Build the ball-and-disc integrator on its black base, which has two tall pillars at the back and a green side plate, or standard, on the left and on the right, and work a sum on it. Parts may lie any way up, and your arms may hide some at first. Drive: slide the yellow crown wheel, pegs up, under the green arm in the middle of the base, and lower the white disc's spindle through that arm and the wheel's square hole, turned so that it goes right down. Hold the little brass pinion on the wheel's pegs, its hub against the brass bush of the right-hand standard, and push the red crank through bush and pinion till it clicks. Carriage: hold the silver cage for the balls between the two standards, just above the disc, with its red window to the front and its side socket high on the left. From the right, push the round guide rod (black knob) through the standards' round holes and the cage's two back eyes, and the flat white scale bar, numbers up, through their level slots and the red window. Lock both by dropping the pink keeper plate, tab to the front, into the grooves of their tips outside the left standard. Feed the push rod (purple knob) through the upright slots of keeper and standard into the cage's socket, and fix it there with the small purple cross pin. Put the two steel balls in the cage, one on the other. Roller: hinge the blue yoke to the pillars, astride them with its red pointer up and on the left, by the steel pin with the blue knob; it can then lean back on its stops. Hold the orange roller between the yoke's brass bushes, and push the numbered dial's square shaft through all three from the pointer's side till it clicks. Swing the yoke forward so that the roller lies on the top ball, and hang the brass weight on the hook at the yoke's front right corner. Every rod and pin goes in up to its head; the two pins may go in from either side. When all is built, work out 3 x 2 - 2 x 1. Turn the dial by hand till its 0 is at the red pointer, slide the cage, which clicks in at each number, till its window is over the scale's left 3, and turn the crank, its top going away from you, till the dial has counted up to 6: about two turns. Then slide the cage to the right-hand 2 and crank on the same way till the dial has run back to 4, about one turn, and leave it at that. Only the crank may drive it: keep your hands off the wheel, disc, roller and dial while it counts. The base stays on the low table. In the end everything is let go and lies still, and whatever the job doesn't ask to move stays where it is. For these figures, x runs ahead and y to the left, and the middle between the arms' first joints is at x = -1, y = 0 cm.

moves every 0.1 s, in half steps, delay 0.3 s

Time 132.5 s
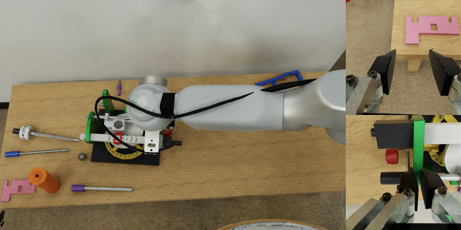C566 R492722343500596526400498507010e578624310 L381737287499564577600499503044e378603202

R500500500500500500491
R500500500500500500491
R498500504
R496500504
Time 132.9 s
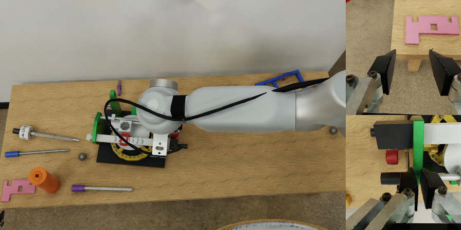C566 R497722341501597526401498510010e582622309 L381737287499564577600499503044e378603202

R496500504
R496500504e504510498
R504498502
R510498498500504502491e510486500
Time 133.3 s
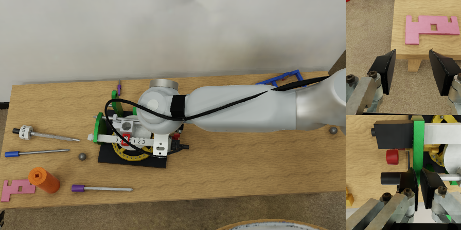C566 R497722341501597526401499510010e582621309 L381737287499564577600499503044e378603202

R516498497e510480500
R522496497500504498491
R524498499
R526498499500506498491
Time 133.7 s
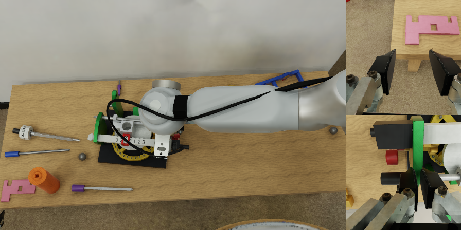C566 R497722340500597526401497512010e583621309 L381737287499564577600499503044e378603202

R528498499502506500491
R528498499502506498491
R526498501e512478501
R526498501500506498491e510476500
